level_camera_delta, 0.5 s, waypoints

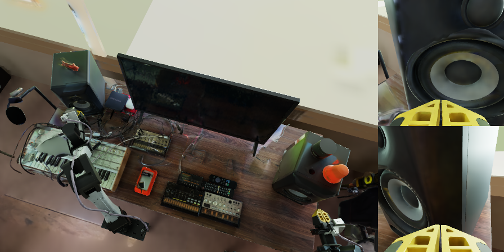R 594 1116 84, -8 10 99, 99 8 7, 0. L -537 1124 555, -29 21 94, 95 -8 31, 0. Camera 1258, 2 92 40, 100 -2 0

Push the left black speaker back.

R602496597496503498500 L500489515515578507500
